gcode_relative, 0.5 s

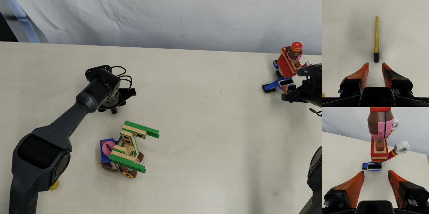R 541 -457 93, 68 20 -71, 30 -95 1, 66. L 459 142 67, 21 9 -97, 36 -93 -1, 36. Camera -17 -42 989, 46 2 -89, 4 -100 0

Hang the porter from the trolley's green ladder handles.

T1 G91 G1 X-0.1 Y-0.2 Z-1.0 A0.0 B0.2 C-0.2 S67.6
T2 G91 G1 X-1.0 Y-3.3 Z-13.0 A0.2 B0.1 C-0.2 S34.8
